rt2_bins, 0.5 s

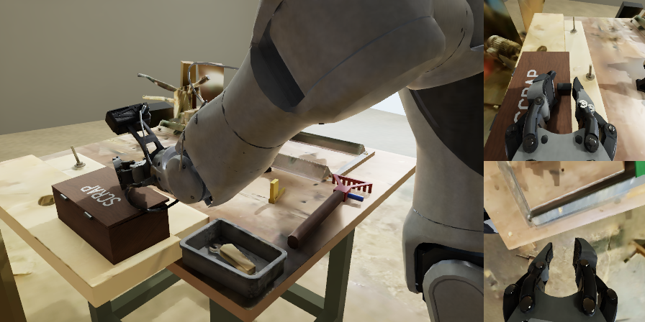R 439 -394 199, 12 41 -91, 96 -28 0, 34. L 457 470 151, 96 0 -27, 2 -100 5, 25. Camera -155 789 427, 64 -67 -37, -73 -69 0

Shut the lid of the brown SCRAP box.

0 128 128 128 128 128 128 182 128 127 124 137 128 129 160
